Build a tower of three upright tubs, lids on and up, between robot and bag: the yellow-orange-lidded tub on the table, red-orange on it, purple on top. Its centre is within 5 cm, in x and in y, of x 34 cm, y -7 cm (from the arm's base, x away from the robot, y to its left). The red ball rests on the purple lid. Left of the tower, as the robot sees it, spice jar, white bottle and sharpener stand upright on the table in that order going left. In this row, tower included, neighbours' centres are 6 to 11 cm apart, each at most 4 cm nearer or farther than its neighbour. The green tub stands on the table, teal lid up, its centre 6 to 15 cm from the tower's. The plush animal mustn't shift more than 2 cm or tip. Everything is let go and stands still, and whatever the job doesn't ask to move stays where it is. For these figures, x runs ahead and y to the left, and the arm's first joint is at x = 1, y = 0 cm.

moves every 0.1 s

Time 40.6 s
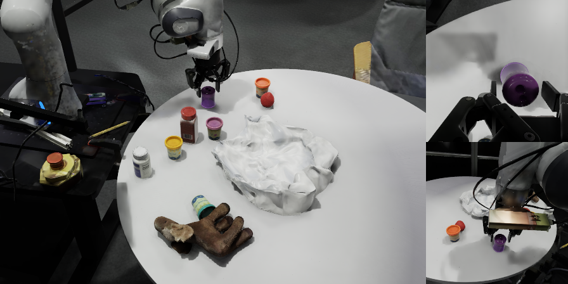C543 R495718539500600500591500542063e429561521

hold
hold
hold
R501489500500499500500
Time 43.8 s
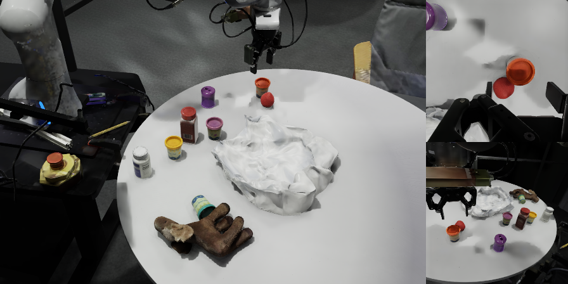C543 R537701548501600499572500569073e441570522

R506510505501497502500
R505509504
R504507503
R502504502
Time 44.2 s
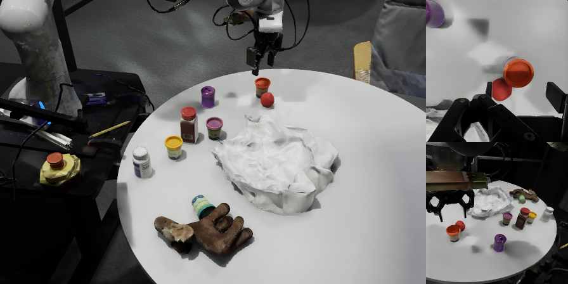C543 R538704549500600499571501571073e443572523

hold
R499498501
R498497501
R498497501
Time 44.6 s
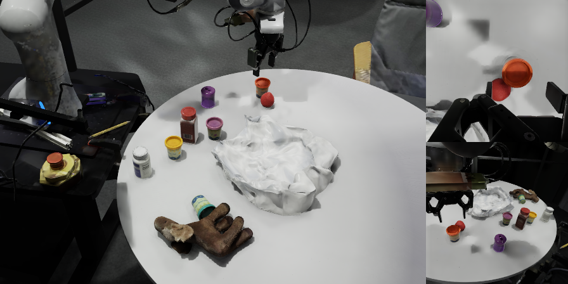C543 R539704549500600500570500571073e443573523

R497498501
R497498500
R498498500
R498498500
R498498499
R498498499
R498507500
R498516500
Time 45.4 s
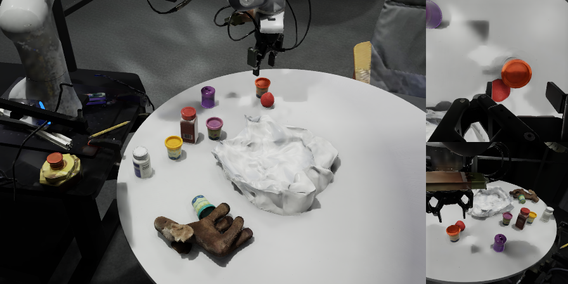C543 R539704549499600500571500571073e443573523

R498524501
R501529501
R504531502
R506529502
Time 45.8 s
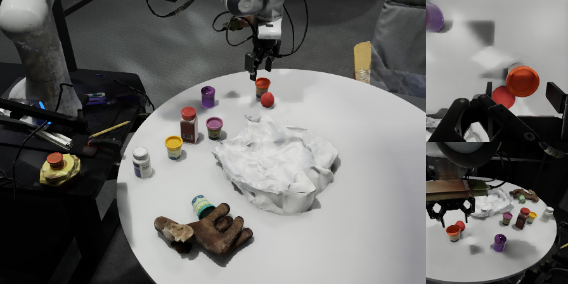C543 R537710549497600500571502571073e445575523

R507525502
R509521502
R510518502
R510517502499500497500
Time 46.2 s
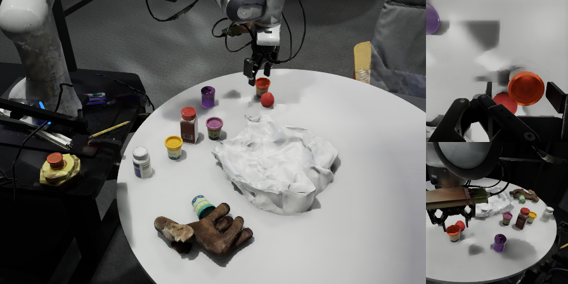C543 R536714549497600501571502571073e447577523

R511517502499500497500
R511517502499500497500
R511515502499500497487
R511513501499500497487
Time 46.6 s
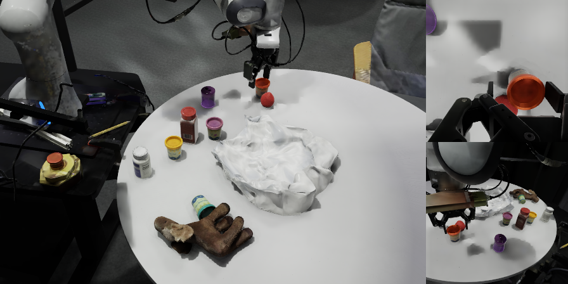C543 R536716550497600501571502571065e448578523

R511511501499500497491
R510509501499500497500
R511509501499500497500
R511508501499500497500
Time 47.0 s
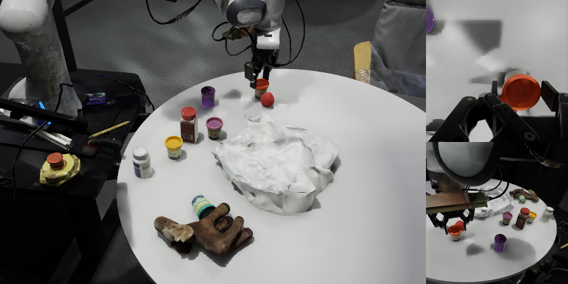C543 R537717550498600501571501571061e448579524

R509508501
R506506500
R503504500
hold
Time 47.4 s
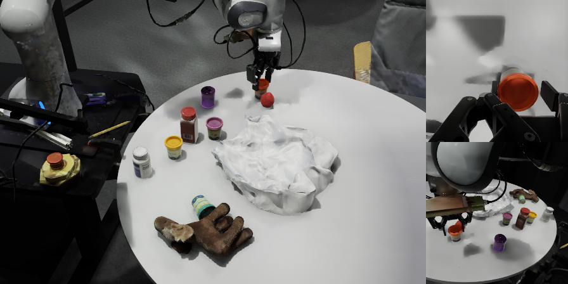C543 R539719550499600500570500571061e449581525

hold
R500498499
R500498499499501500460
R499498499499501500460
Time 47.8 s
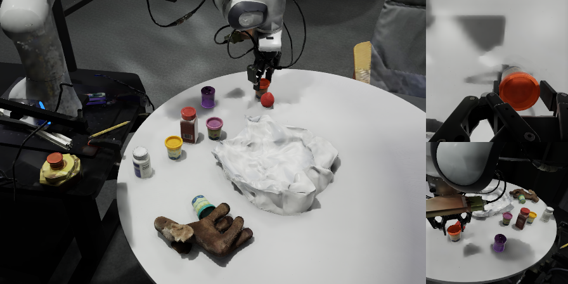C543 R539719550500600500571500571054e449581525

R498498499500500500460
R498499499500500500460
R498499499500500500460
R498499499500500500460
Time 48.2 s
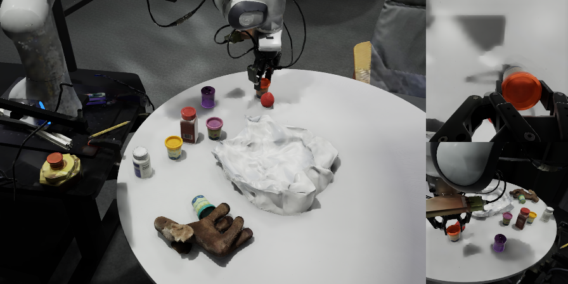C543 R539719550500600500571500571051e449581525

R498499499
R498499499
R498499499
R498499499
R498499499
R498499499
R498499499
R498499500
R498499500
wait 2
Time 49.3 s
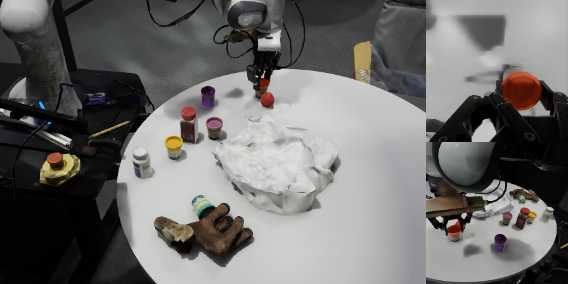C543 R538719550500600500571500571051e449580525

hold
hold
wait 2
R501487500500498500490
R500474499500497500490
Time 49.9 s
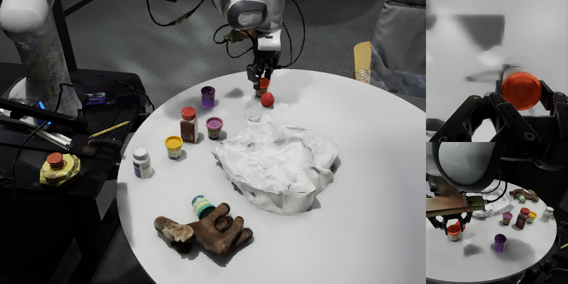C543 R539717550501600500571500571051e448579524

R491455491500491501490
R481439482500485502490
R470444473500483502490
R463453468500483502490
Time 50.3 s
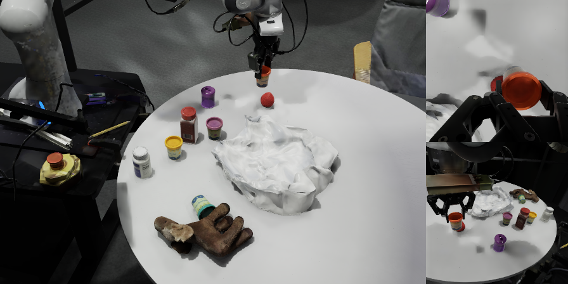C543 R537703545502600499562499578051e441571522

R458466466500484503490
R463479474500487503490
R464486475501488503490
R464488474501487503490
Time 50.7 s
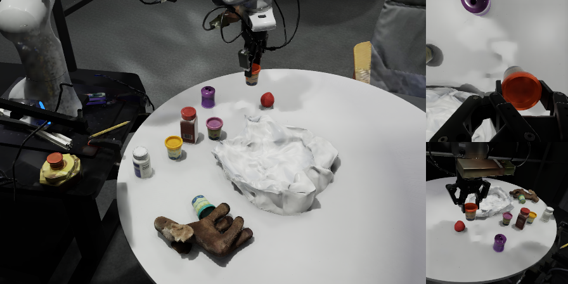C543 R527696536501600498553501585051e432562518

R463489471501486502490
R470489476502488501490
R471488475502488500490
R470487475502488500490
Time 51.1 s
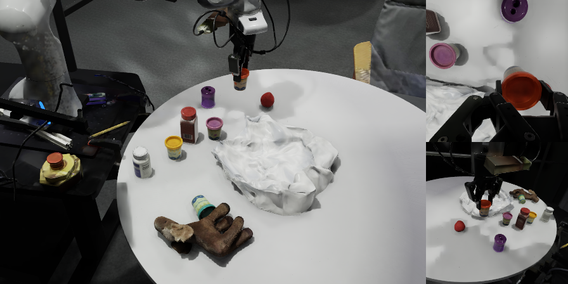C543 R518694527499600497543503590051e424558515

R468487473503487500490
R473488478503489500490
R473487477503489499490
R472487476503488499490
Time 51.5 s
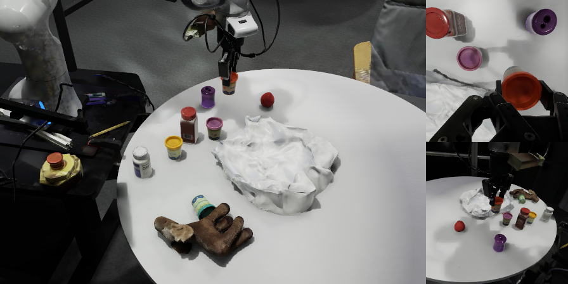C543 R509691518499600497533503594051e416554513

R469486473503487499490
R475488477503489499490
R475487475503489499490
R474486474503489499490
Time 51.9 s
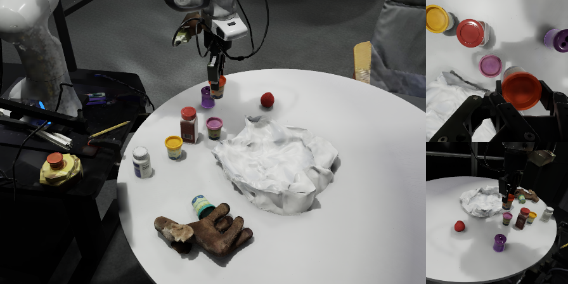C543 R500689510499600497523503597051e408551512

R472486471503488499490
R477487476503490499490
R475486475503489499490
R474486474503488499490
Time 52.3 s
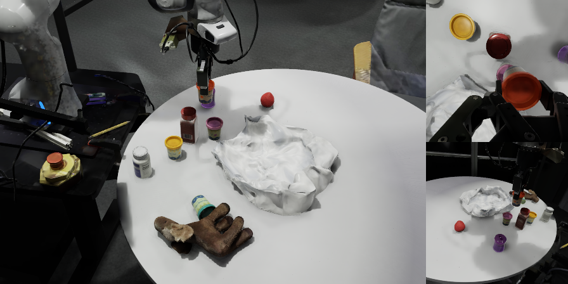C543 R492686502499600498512502599051e399549511

R471485470503487499490
R476486475502489499490
R474487474502489499490
R473489473502488500490
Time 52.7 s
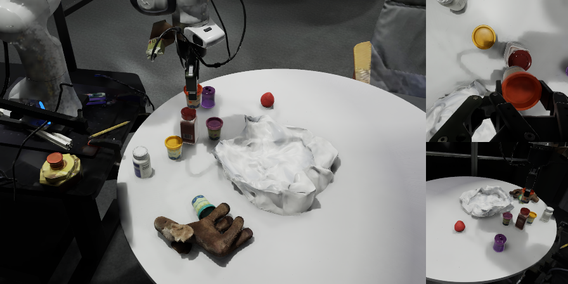C543 R484684494500600498502502600051e391548511

R469490469502487500490
R475491473502489500490
R477502474501488500490
R478513475500487500490
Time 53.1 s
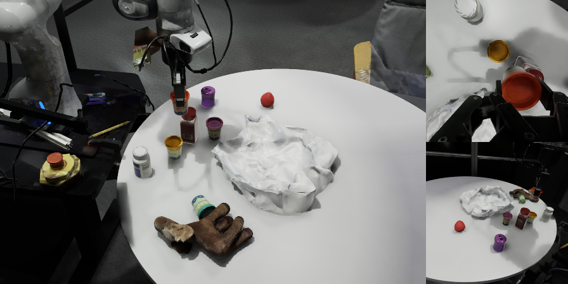C543 R475684486500600500492500600051e385547510

R479523474500486500490
R486520478500489500490
R494524483500490500490
R502525487500491500490
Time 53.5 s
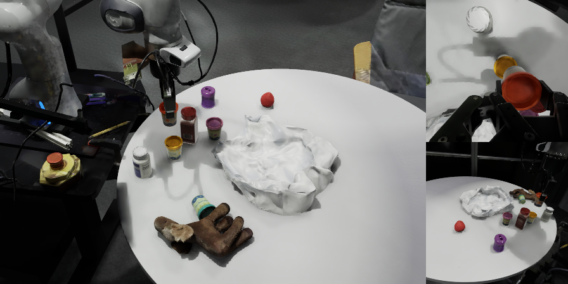C543 R469690482500600500482500598051e386547509

R505526489500492500490
R506525490500493500490
R507522491500494500490
R508518492500495500490
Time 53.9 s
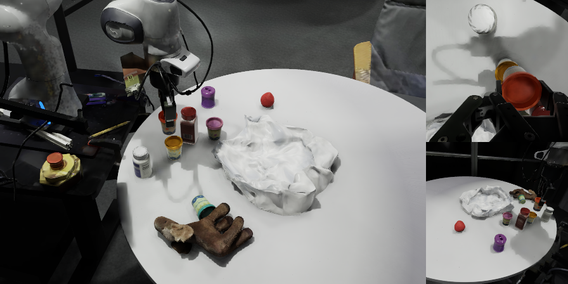C543 R468697481500600500477500597051e392548507

R508515492500496500490
R509513493
R509512493
R509512493
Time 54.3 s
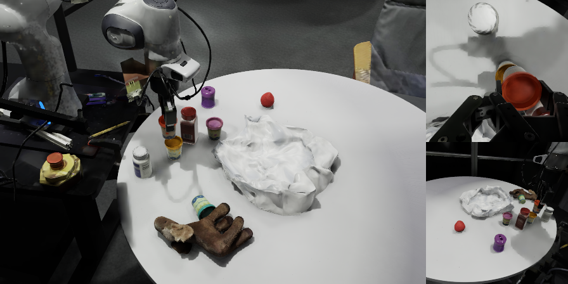C543 R468700481499600499475500597051e396548506

R509511494
R510509494
R510506494
R510504494
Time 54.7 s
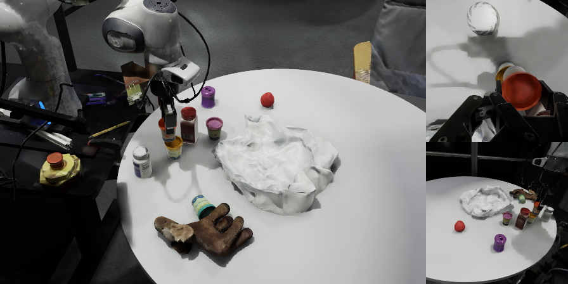C543 R468702481499600499475500597051e398549506

R510502494
R510502494
R510502494
R510502495
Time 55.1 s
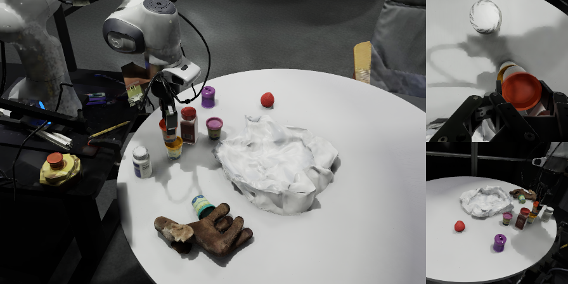C543 R469702480500600499474500597051e399549506

R508502496
R505502498
R502501500
hold
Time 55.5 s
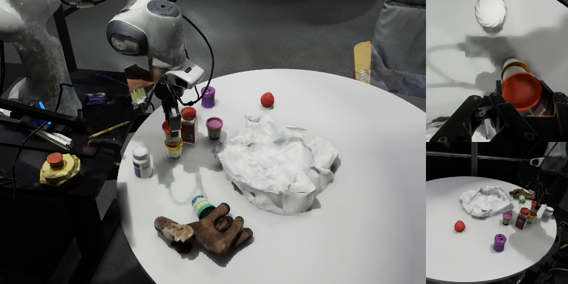C543 R470703479499600500474500597051e402549505

R499499502
R499498501
R499498501
R499498501
R499498501
R499498501
R499498501
R499498501
R500500503
R500501506
R500502506
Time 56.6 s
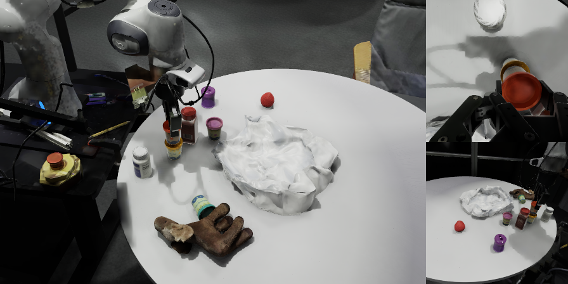C543 R471703480499600500473500596051e402550505

R500503505
R499505503
R498506501
R498507500
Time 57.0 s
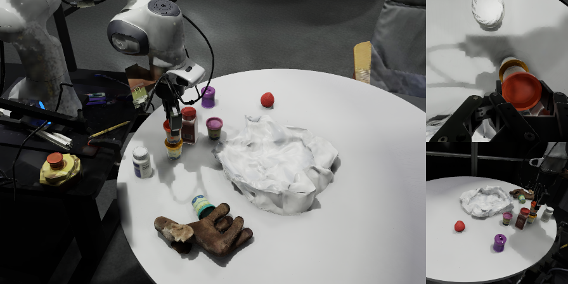C543 R471703480500600500473500596051e402550505

R498509500
R499510500
R499510500
R499509500
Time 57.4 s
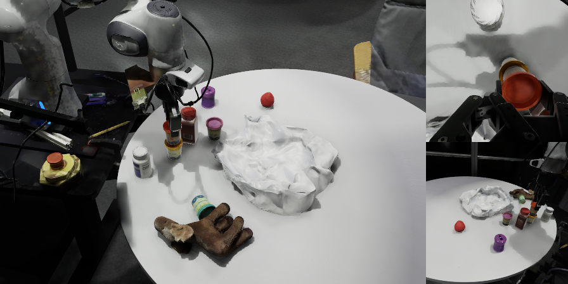C543 R471704480500600500474500597051e403550505

R499507500
R499506500
R500506500
R500505500
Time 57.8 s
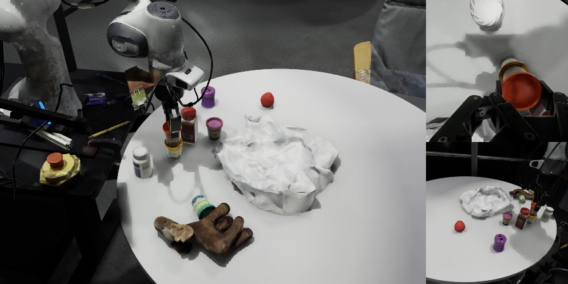C543 R470705480500600500474500597051e404550505

R500504500
R500502500
hold
hold
hold
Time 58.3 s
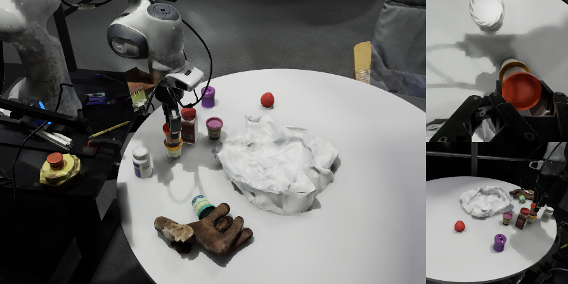C543 R470706480500600500474500597051e405550505

R500501500500500500517
R500501500500500500517
R500501500500500500517
R500500500500500500510
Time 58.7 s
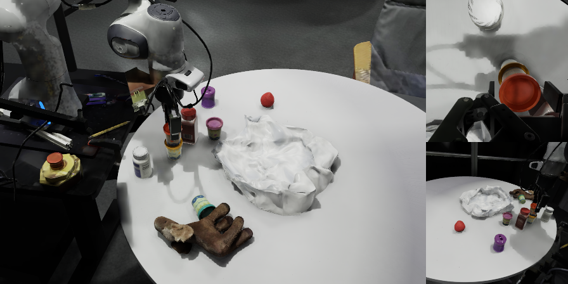C543 R470706481500600500474500597068e405550505

hold
R501499499
R501499499
R501499499
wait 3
R500490499
R500480500
R506462505
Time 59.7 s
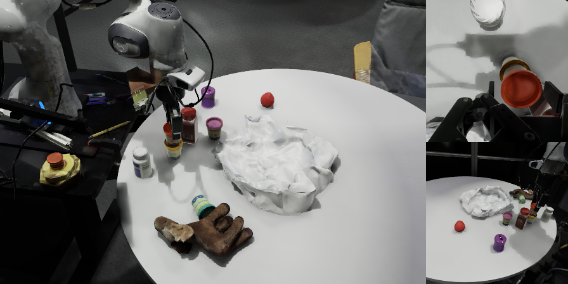C543 R472705480500600500474500597068e403550505

R511446511
R521450518500501501505
R527460524499501501505
R528475526
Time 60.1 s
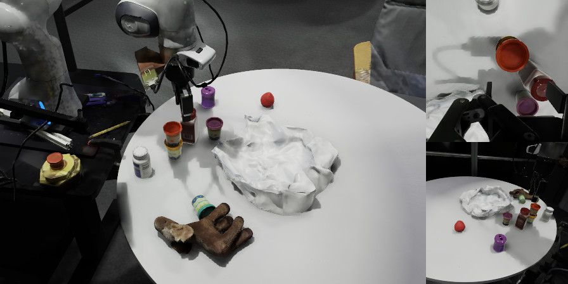C543 R480692485502600500474500597073e396548508

R529492529
R531503529
R532510528500501503500
R531518526500501504500
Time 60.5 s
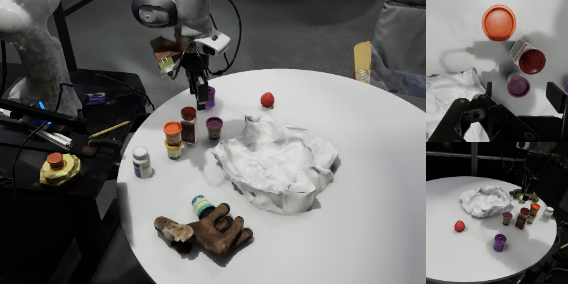C543 R489691493503600500473501596073e400549509

R528522522500501503500
R525523518500502503500
R521521514
R518517512
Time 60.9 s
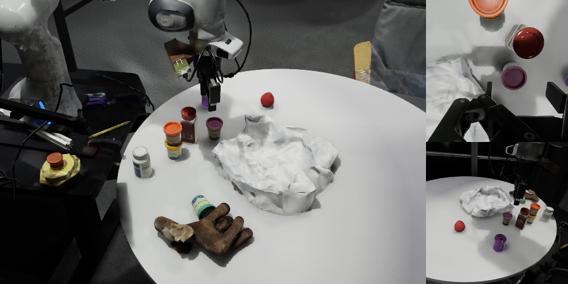C543 R495696498500600500473500596073e410551509

R513512509
R509510506
R506510504
R504510503
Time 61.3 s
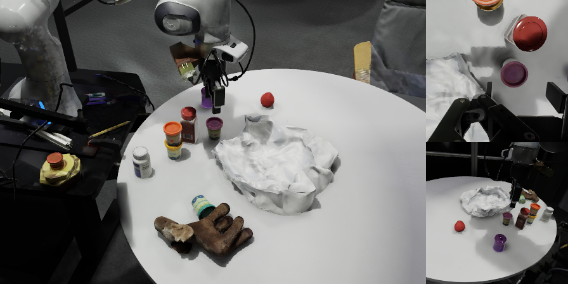C543 R498699499500600500473500596073e414553509

R502511504
R502512504
R502512504
R502509504
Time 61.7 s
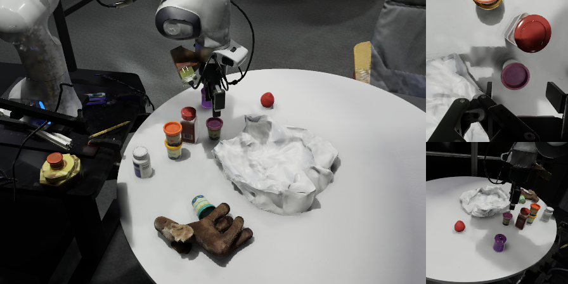C543 R498702499500600500473500596073e417554509

R502505504
R502503503
R502501503
R502501504
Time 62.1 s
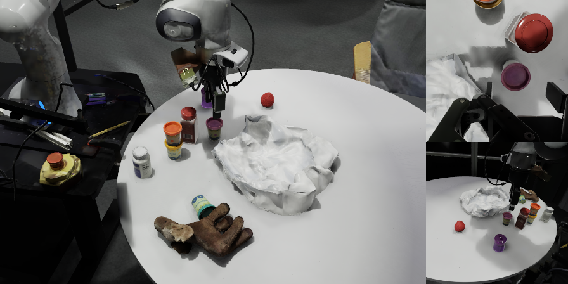C543 R498703499500600500474500596073e418554508

R502501504
R501501503
hold
hold
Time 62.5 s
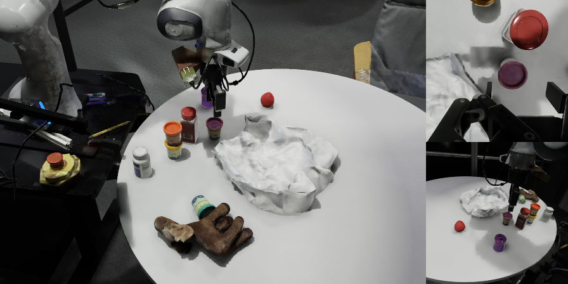C543 R499703501500600500475500597073e418555509

R500500497
R500500497
hold
hold
